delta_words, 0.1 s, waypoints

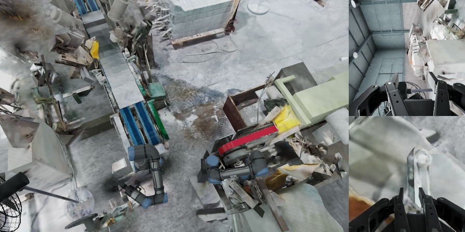R 740 2596 422, -10 96 -25, -91 1 41, 33. L -410 1796 342, -82 0 57, -1 100 -1, 60. Camera 2627, 2 89 45, 100 -2 0

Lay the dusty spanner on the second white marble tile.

R down 2 tipaway 0 close 1 L right 0 tipaway 0 open 1
